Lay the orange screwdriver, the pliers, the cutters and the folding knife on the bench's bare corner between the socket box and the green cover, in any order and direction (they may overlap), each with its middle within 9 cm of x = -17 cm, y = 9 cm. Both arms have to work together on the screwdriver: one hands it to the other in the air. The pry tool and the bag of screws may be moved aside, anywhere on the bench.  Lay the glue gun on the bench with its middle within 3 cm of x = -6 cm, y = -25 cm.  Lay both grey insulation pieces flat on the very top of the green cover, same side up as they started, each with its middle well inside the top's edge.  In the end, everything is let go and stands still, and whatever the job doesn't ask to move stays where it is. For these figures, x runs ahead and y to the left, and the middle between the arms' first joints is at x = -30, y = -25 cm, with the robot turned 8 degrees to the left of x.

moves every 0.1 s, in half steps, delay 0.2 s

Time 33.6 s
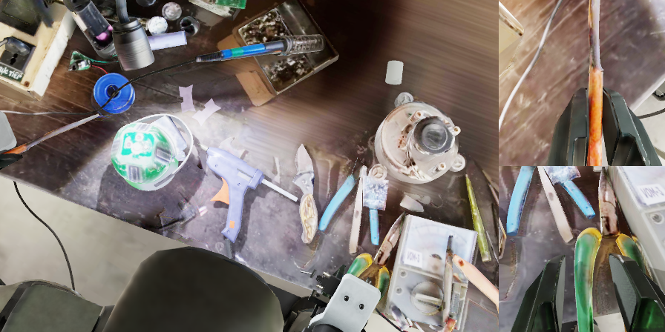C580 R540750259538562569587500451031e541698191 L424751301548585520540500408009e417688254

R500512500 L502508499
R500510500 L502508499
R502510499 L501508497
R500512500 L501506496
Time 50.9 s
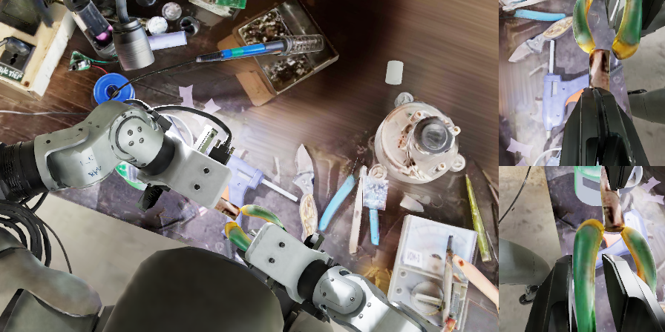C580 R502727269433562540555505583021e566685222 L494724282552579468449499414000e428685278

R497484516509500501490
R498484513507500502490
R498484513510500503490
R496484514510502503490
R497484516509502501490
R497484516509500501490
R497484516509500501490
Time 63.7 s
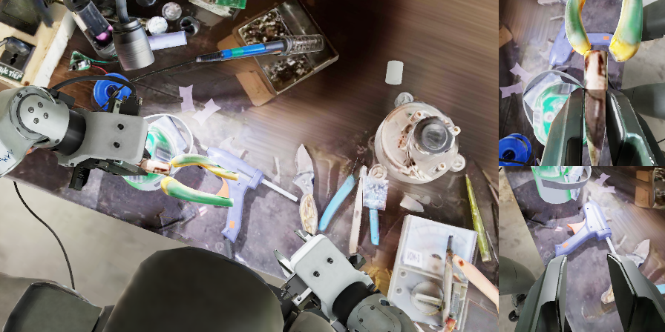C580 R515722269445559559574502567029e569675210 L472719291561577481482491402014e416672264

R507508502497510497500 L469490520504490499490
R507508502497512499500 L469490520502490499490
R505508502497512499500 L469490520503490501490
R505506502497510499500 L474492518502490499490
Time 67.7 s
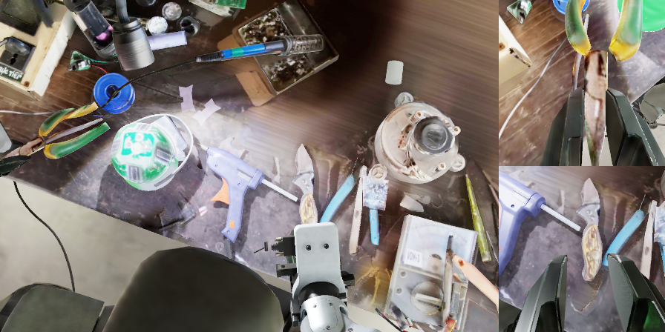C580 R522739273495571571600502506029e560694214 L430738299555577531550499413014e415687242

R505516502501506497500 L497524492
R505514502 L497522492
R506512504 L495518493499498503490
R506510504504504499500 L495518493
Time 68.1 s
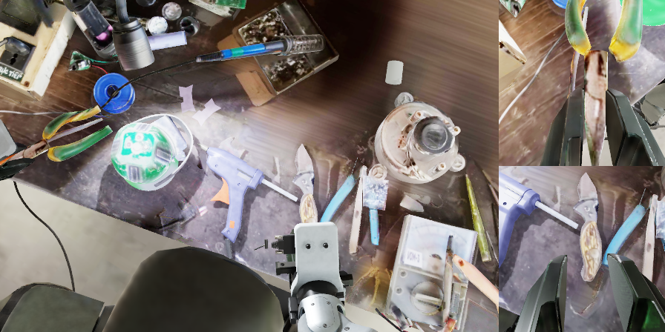C580 R523741273497571571600501503029e559695213 L430742299555577531550499413014e416688242

R503510503 L496516495
R503508503 L498514494
R503508503 L497514492
R503508501501502497500 L498514494
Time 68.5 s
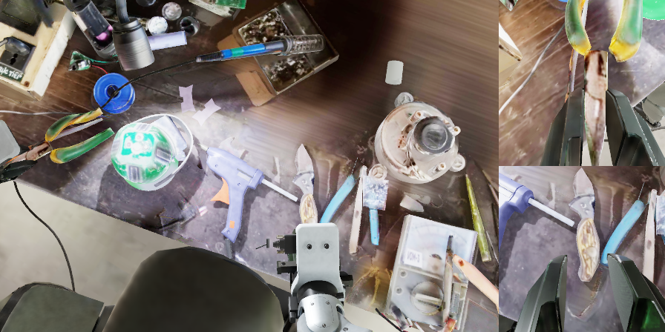C580 R523744273498570571600501501029e558696213 L430744298555578531550499413014e416690242

R503508501 L496514495
R503508503501504497500 L496512495
R503508503 L495512493
R503508503 L498514494
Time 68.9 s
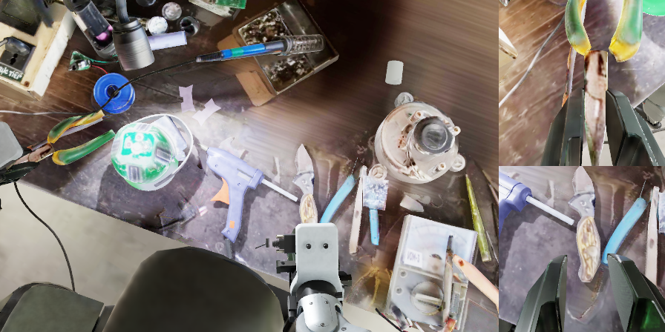C580 R523745274499570571600501500029e557697213 L431747298555578531550499413014e417691243

R505508502502502499500 L498514494
R503508501 L498514494499498503490
R501506502500502500500 L497514492
R501504502 L498510494
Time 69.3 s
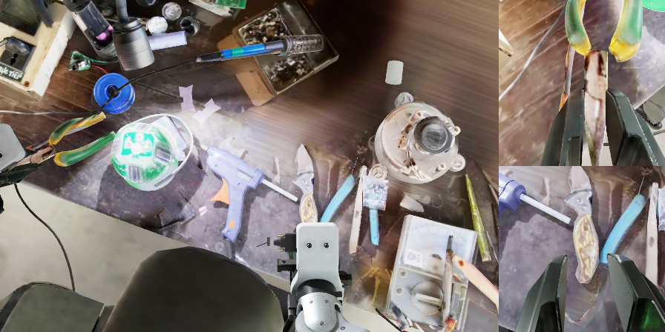C580 R524747274500570571600501498029e557697213 L431749298554578531550500413014e418692243

L498506494
L496502495
L497502497
L496502495
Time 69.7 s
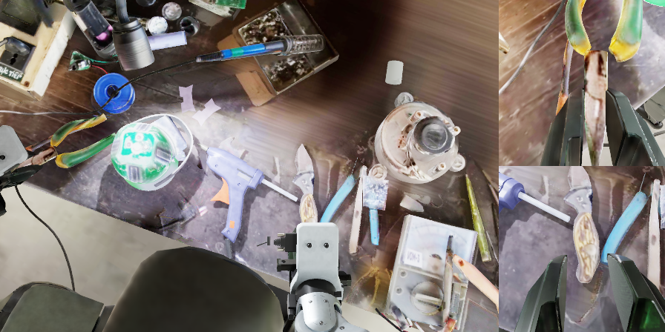C580 R524747274500570571600501498029e556698213 L431750298554578531550500414014e418692243

L496502495
L496502495
L496502495
L496502495
L496502495
L496502495
L499502496
L499502496
L499500496
L499500496
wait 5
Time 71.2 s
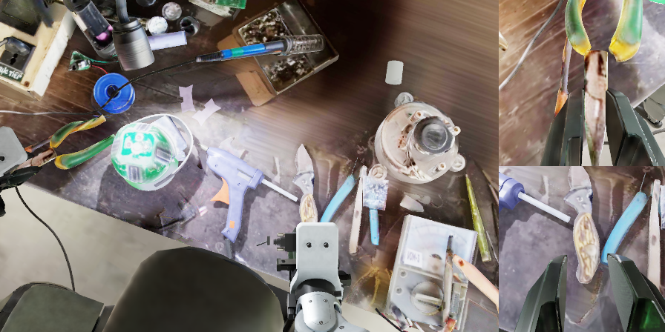C580 R524747274501570571600501498029e556698213 L431750297553579531551500414014e418692242

hold
R500504511496498499506
R500510519491494499506
R500510513489496500500
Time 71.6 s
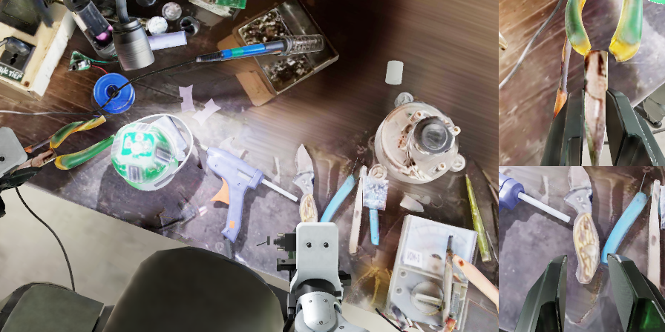C580 R524747275501570571600500499031e556698214 L431750297554579531551499414014e418692242

R501514508488496502500
R499512509488496502500
R498512513488496502500
R498510507490498501500
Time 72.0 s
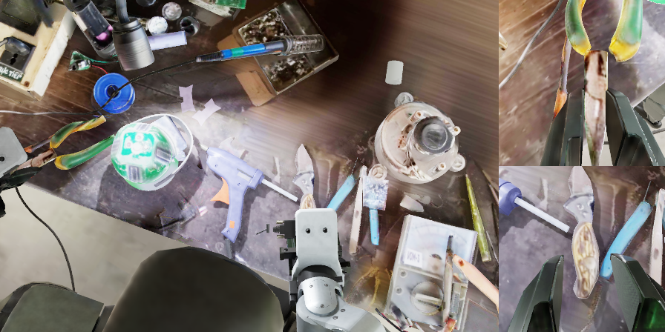C580 R524749278499573568600499502034e557698218 L431750297554579531551499414014e418692242

R499508504491498503500
R500508506491496503500
R500508511491496503500
R500508513490496501500
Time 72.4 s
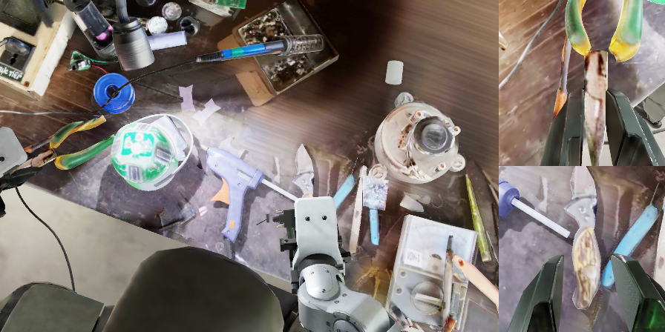C580 R524750280497577564600500505034e557698221 L431750297554579531551499414014e418692242

R500506506494498502500
R501504502
hold
hold
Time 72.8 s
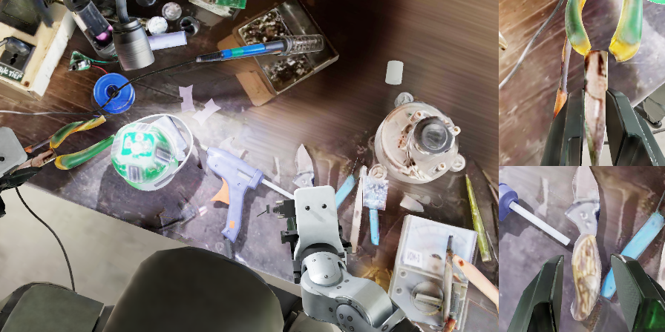C580 R524751281495579561600500507034e557698224 L431750297554579531551499414014e418692242

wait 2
R499502503498502501500 L500504500
R499506503 L500506500
R497510503 L500508500
R499510503496500499500 L499510496
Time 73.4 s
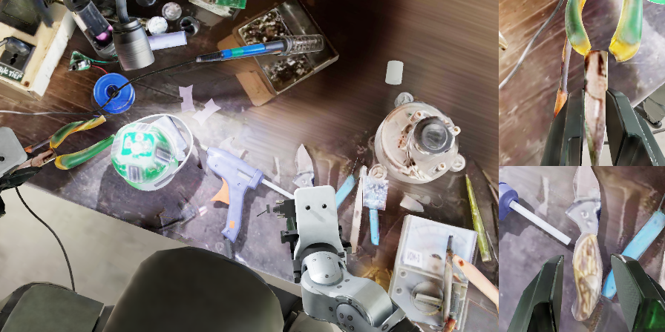C580 R524751281495579561600501507034e556698224 L431750297554578532551500414014e418692242

R497508503 L499510496
R498510501 L501512496
R497512497 L501512496
R497510499 L501512496
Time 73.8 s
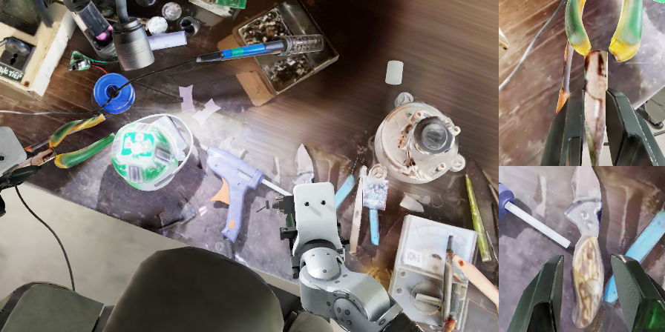C580 R524753282496580560600500506034e556699225 L430750298554578532551500414014e418693243

R498508501 L501514497
R500508500 L501514497
R497510499 L501514496
R499512498 L500512494
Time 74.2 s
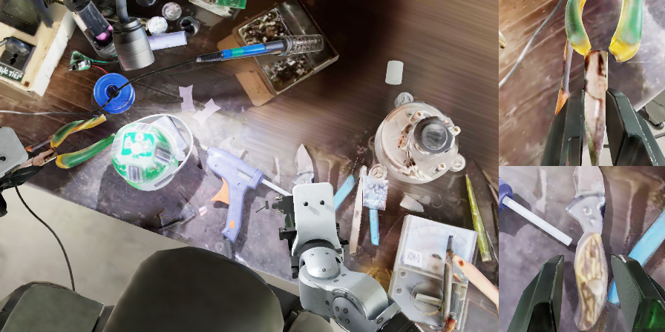C580 R523754282495580559600501506034e555699225 L431752298554578532551500414014e419693243

R501512496 L501510496
R502516493 L501510496
R501514491 L501508497
R502514487 L501506496
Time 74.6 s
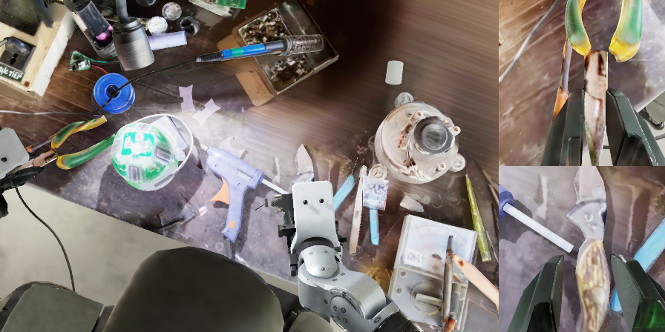C580 R523754283495579561600502505034e555700225 L430753298554578532551500414014e419694244

R501514485495498498500 L501506496
R500500500500500500500 L500500500500500500490
hold
hold
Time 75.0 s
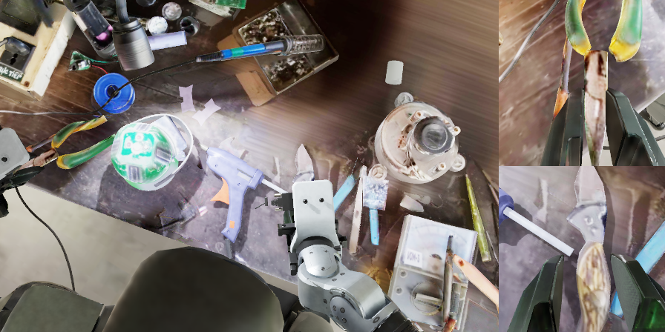C580 R523754284495578562600502505034e554700225 L430753298554578532551500414014e419694244

hold
R499502498500500500466 L500500500500500500514
R499502498500500500466 L500500500500500500510
R497502499500498500478 L500500500500500500507
R497502497500498500479
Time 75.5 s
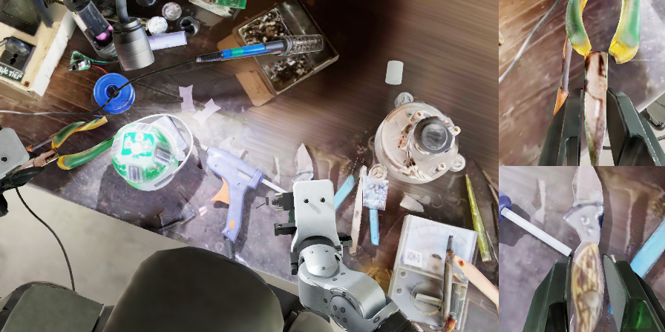C580 R523754284496578562600502505022e554700225 L430753298554578532551500414020e419694244

R497502497500498500479
hold
hold
hold
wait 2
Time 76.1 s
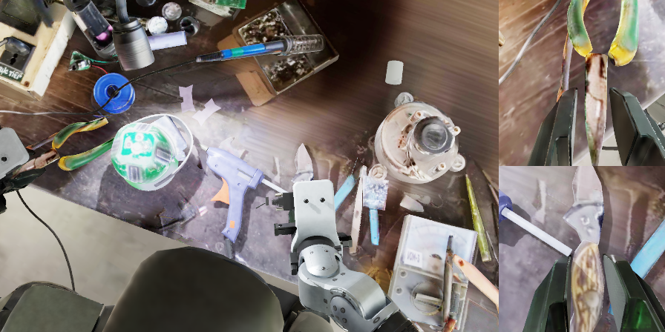C580 R523754284496578562600502505022e554700225 L430753298554578532551500414024e419694244

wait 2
R498480494 L502476499499502498500
R499460492 L504450501501502496500
R494432496501492502490 L516412509502508487500
R491416503503484503490 L528390518503512480500
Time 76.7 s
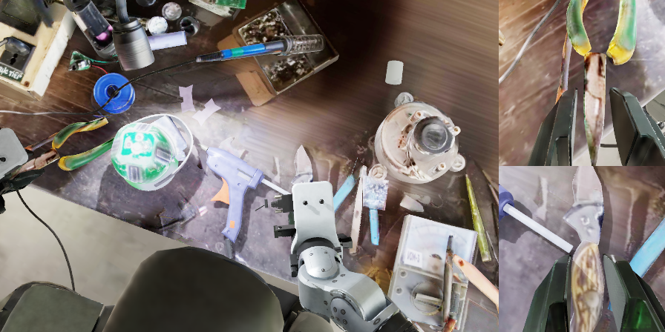C580 R523753283495579561600501506022e555699225 L430751297554578532551500414024e418693243

R487436505503482501490 L529412517504514482500
R486462503501486502490 L527442512504512486500
R491478503501488502490 L524464507501512491500
R496480506503488501490 L521468505500514494500
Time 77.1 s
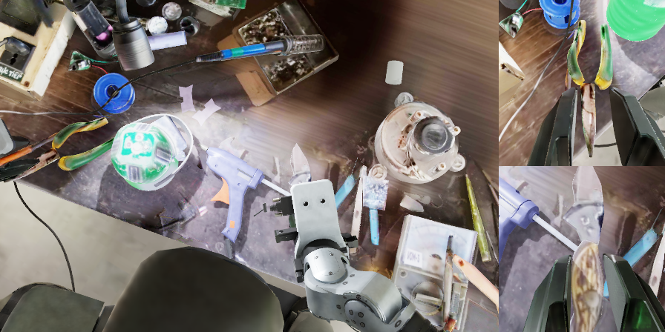C580 R522743282490579561599501515022e559695226 L434736299562573528544497410024e415686243

R494480506503488501490 L521470505500514494500
R494482506503490501490 L521472505502512493500
R494482506503488501490 L525476504502514493500
R493484505503486501490 L527478503501516496500
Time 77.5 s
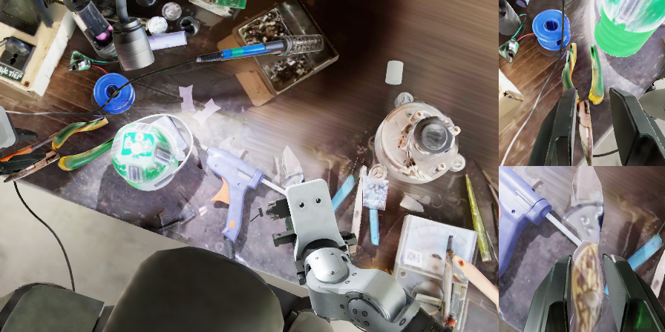C580 R520741281484579559597502524022e561693227 L438731300568570522536495407024e414685245

R491484505502484499490 L529480503501518496500
R491484503504484499490 L532482499499520496500
R493484505504488499490 L525486500499516496500
R495486504504486499490 L527490499499516498500
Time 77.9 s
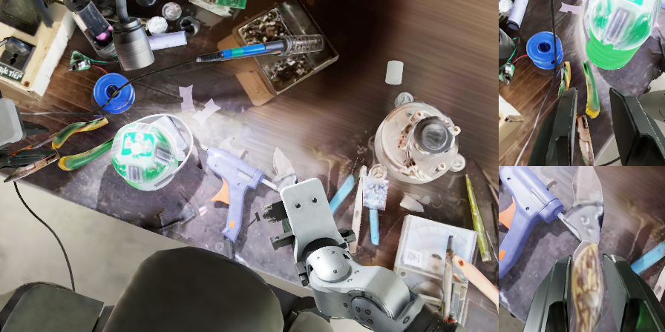C580 R518740281479579557595502531022e562691228 L442727300571569516527495404024e414684247

R496484508504484499490 L530490500499518498500
R496484506504484499490 L534490499499520498500
R494484506504484499490 L534490499499522498500
R496486508504488499490 L522494496497514499500e498484518
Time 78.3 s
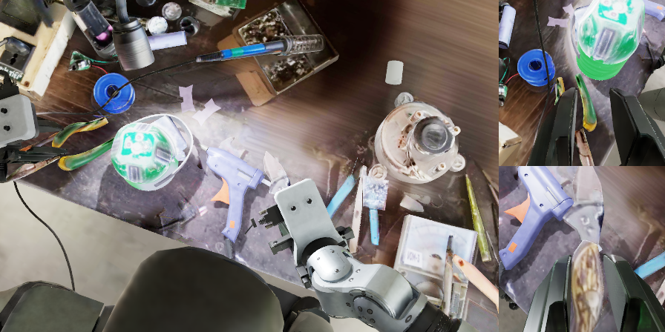C580 R517739280473580554591503541022e563689229 L447725300573568507515495401024e414683251

R496486508506488498490 L522494496498514501500e498482520
R494486506506486500490 L527492497499516498500
R494484506506484500490 L534492499501520497500
R494482506504484499490 L534492499501520497500
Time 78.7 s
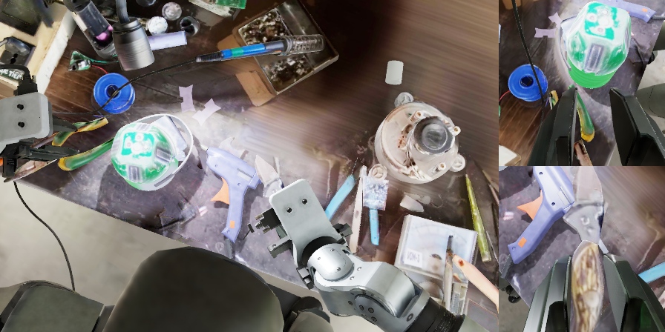C580 R515738279468579552587503549022e563688230 L452724300573568499505493400024e414681254

R496484508504488499490 L524496496500516500500
R496486506504490499490 L523496494500514500500
R496486506504488499490 L525496493500516500500e503486520
R494484506506486498490 L532494493500518500500e504484524
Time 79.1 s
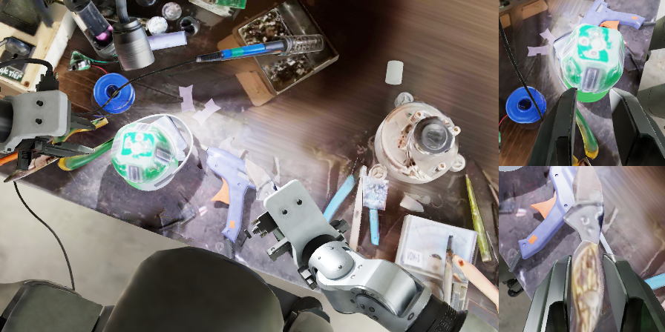C580 R514737279464579549583503556022e564687231 L456723300573568493496494400024e415681258

R496484506506486498490 L534492494501518497500
R495484504506486500490 L536492494501516497500
R496484506506488500490 L533494492501516497500
R494484506504488501490 L532496489500514500500
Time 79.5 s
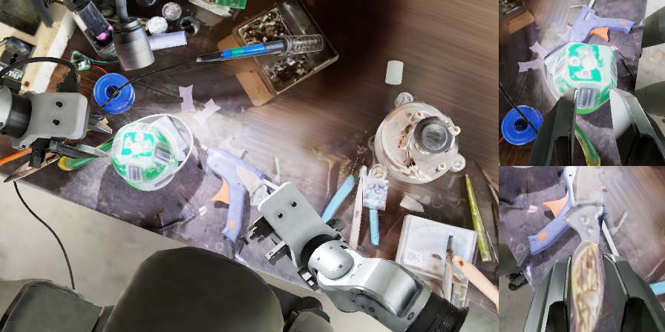C580 R512735277459579545577503564022e564685233 L462722298572567484484495402024e416679261

R493484509504488501490 L530496489500514500500
R494486508504490499490 L530496489501514502500
R496486506506490498490 L530496489503514501500
R496484506506490500490 L530496487503514501500
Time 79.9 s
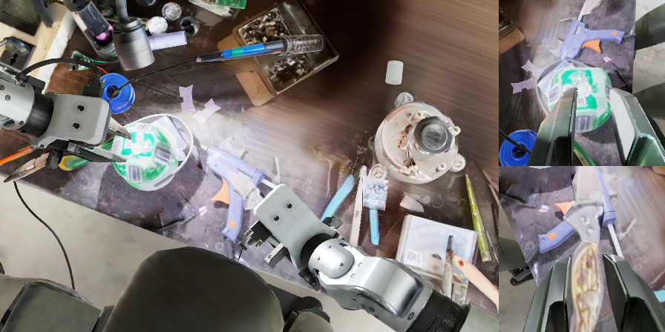C580 R510734277456579542572504569022e565684233 L467721296571567478476494403024e417680263

R496486508506492500490 L521498493502510499500
R497486510506492500490 L521498493502508499500
R495484510504492501490 L525498491502508499500e505492513
R493482509504490501490 L531494487502510499500e505494515
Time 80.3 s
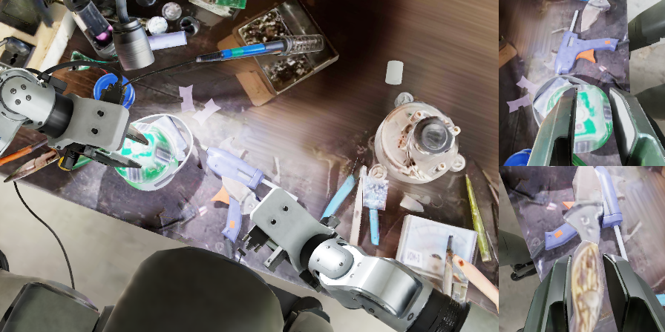C580 R509734276453579539568504573022e565683234 L472721294569567474469495405024e418680266

R494482508504492501490 L533494484502512499500
R494484506504490501490 L533494484501510497500
R494484506506490500490 L531496487502510499500
R494484508506492500490 L530498487502510499500
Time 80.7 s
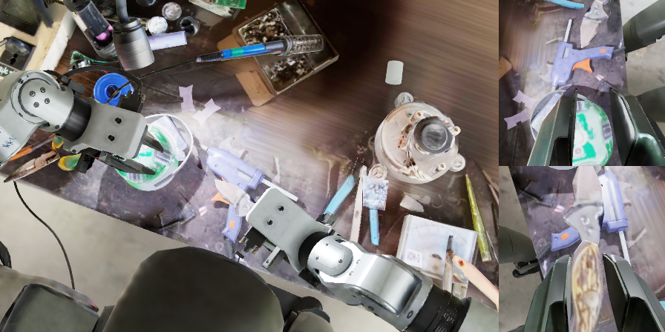C580 R508732275450579536563505578022e565682235 L477720291568567469462496408024e419680268

R496484508506494498490 L525498491502508499500
R496482512506494498490 L522498490502508499500
R493480511504494501490 L520498491502506499500
R491480510503496503490 L520498491502506499500
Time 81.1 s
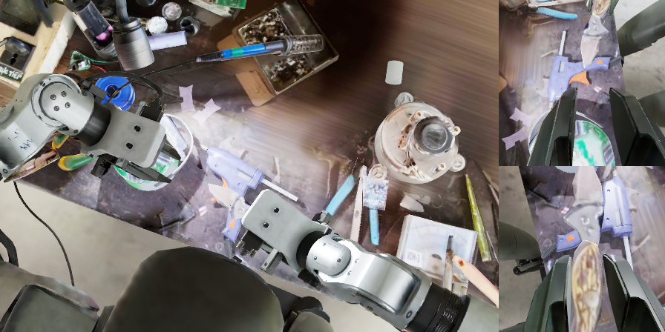C580 R507731275449579534559503581022e565681236 L482719289566567466457496410024e420681270

R491480510503496501490 L518498491
R491478510 L519496493504504499500
R491478512505496502490 L517496494504504499500
R491480510 L516496497
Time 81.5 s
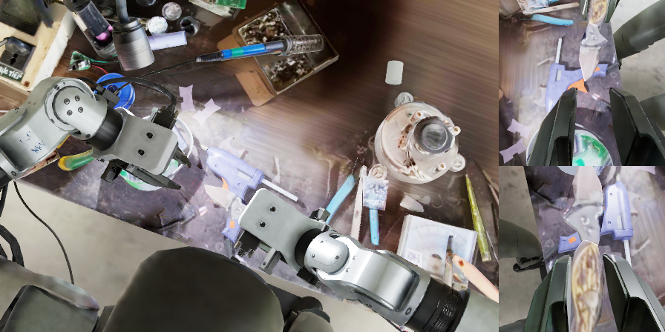C580 R506729275448579532556503583022e565680238 L485719287566566464455496411024e421682271

R492480513505498502490 L514496497502504499500
R494480513 L514498497
R493482511504498501490 L514498497502504499500
R493482511 L511498496
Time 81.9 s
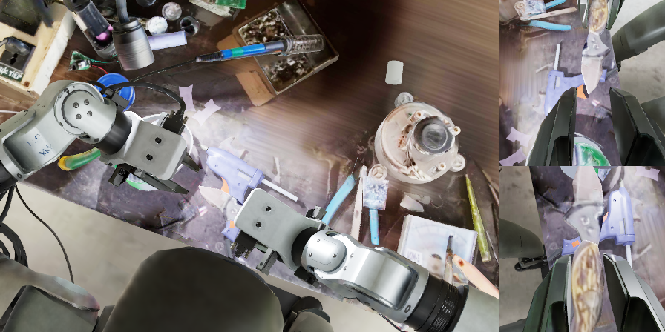C580 R505728275447579531554504584022e564680239 L487719286565566463453497412024e422683272

R494482513505498502490 L512496498504504499500
R494482513 L512496498
R492480513505498502490 L514496497
R492480513 L512496498504504499500
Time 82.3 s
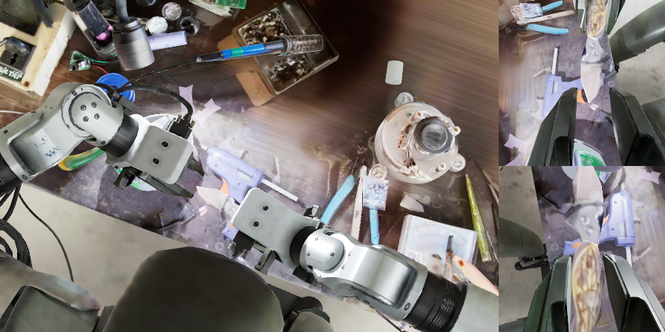C580 R504727275447579530553503585022e564680240 L488719285564566462451497413024e423683272

R493482511503498503490 L512496498
R493482511 L512496498
R494480513505498502490 L514496497502504499500
R496482512 L511496500
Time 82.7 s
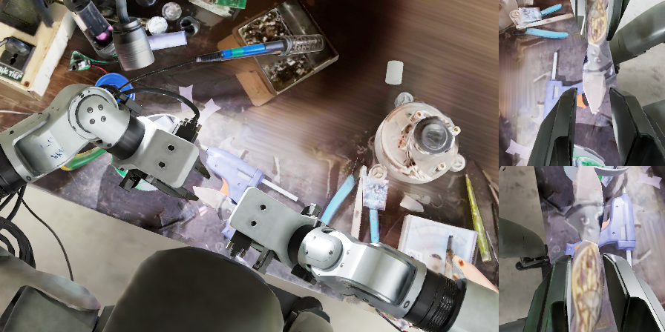C580 R503726275446579529551504586022e564679241 L490719283564566461450497413024e423684273

R496486512 L505498502
R496486512
R498488511 L503498503
R498488511 L503498503
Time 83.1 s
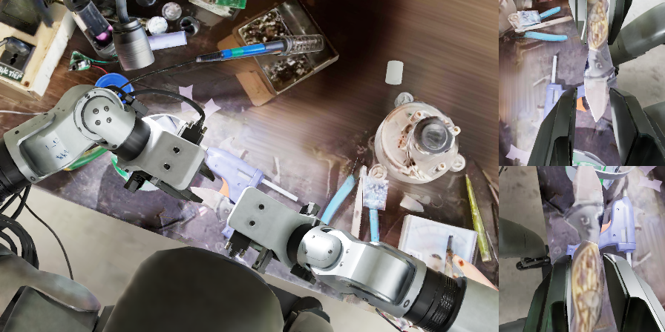C580 R503725275446579529551504586022e564679241 L491719283564566461449498414024e424685274

R498488513 L503498503
R498488511 L503496503
R498488511 L503496503
R498488513 L501498504
R498488511
R498488511 L503498503
R498488511 L503498503
R498488511 L501498502
R498488511
R498488511 L501498504
R498488511 L501496504
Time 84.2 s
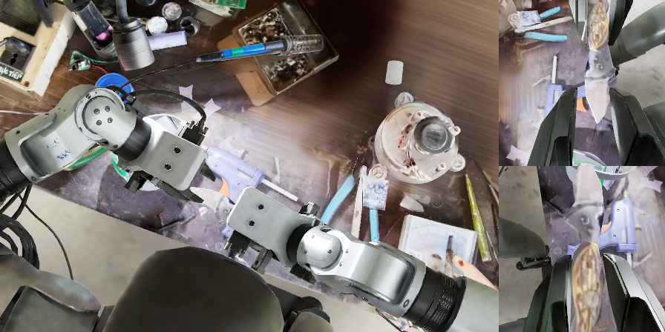C580 R503725275446579529551503586022e564679241 L491719283564566460449497414024e424685274

R498488511 L501496504
R498488511 L501496504
R499490509 L501496504
R499490509 L501496504
R499490509 L501496504
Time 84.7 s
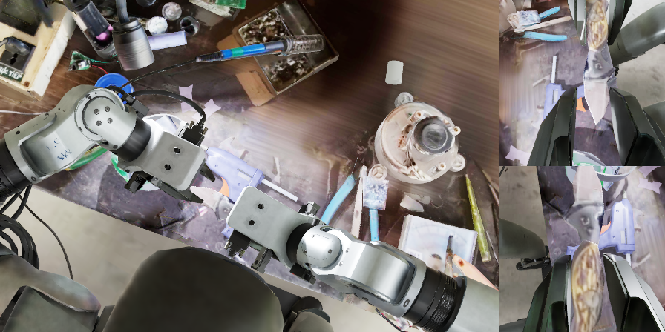C580 R503725275445579529551503586022e564679241 L491719283564566460449498414024e424685274

R499490509 L501496504
R499490509 L501498504
R499492509
R499492509
R499492509
R499492509 L504504499502500499522
R499492509 L504508494501502497522
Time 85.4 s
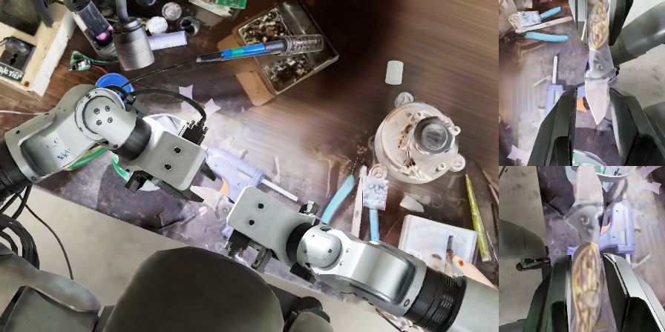C580 R503725275445579529551503586022e564679241 L491718283564566461449498414024e424685274

R499492509 L506512492499502498512
R500492506 L507512489
R499494504 L506512492
R499496504 L504510492
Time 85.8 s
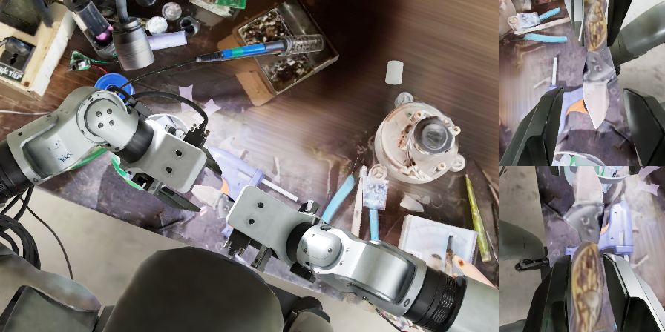C580 R502724276445578530551503586022e564679241 L492720282564566460448499415045e424686274

R499496504 L504510492
R501496504 L504512492500502500500
R501496504 L504512492
R499496504 L504512492
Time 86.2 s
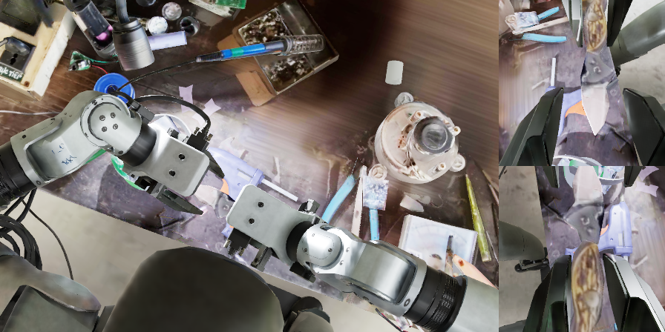C580 R502724276445578530551503586022e564678241 L493721282564566461448499415045e425686274

R501498504 L504512492
R501498504 L502510493
L502512495
R501498504 L503512497
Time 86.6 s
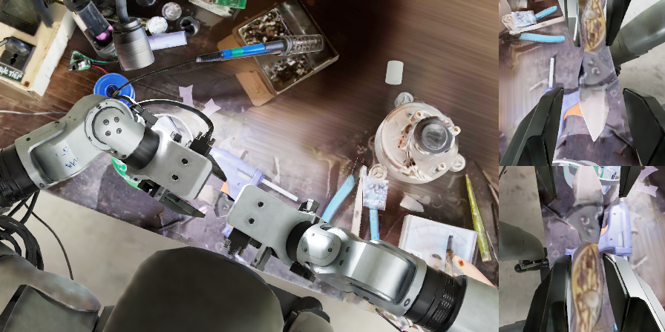C580 R502724276445578530551503586022e564678241 L493722281563566460447500415045e425687273

R501498504 L501514497
R501498504 L501514497
L501512497
L501508497
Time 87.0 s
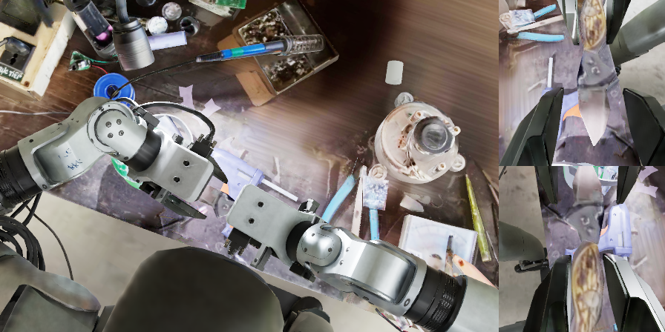C580 R502724276445578530551503586022e564678241 L493724281563566460447500415045e425688273

L501506496
L501504496
L501504496
L501504496
L501504496
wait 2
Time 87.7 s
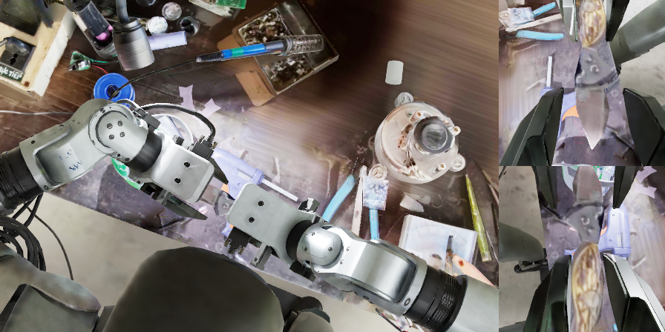C580 R502724276445578530551502586022e564678241 L493725281563566460447499415045e426689273

L501502497498500501460
L500502500498500501460
L500500500498500501470
L497500499498502501473
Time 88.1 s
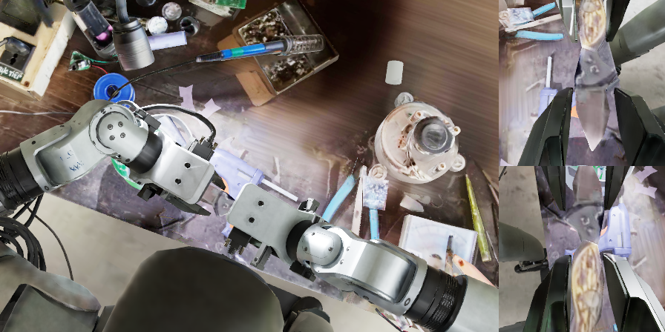C580 R502724276445578530551503586022e564678241 L494725281564566461448500415027e426689273

L497500499498502501473
L497500499498500501473
hold
hold
